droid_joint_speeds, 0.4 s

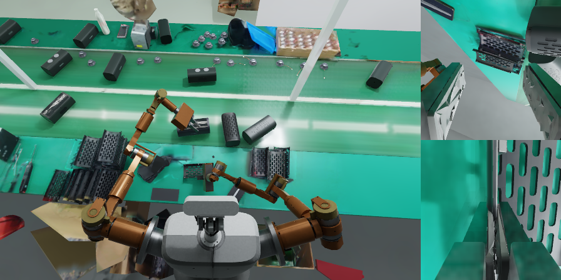R joints 148 -100 -133 -84 19 94 -28, 354 46 36, 32 21 -92, 94 5 34, 0. L joints 7 88 -74 -34 -82 97 -119, 592 86 231, -37 -73 -57, 92 -23 -31, 32. Camera -94 -7 1410, 46 1 -89, 0 -100 -1

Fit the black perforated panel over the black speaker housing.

[0.05, 0.00, 0.05, -0.10, 0.03, 0.16, 0.00, 1.00, 0.00, 0.00, 0.00, 0.00, 0.00, 0.00, 0.00, 0.62]
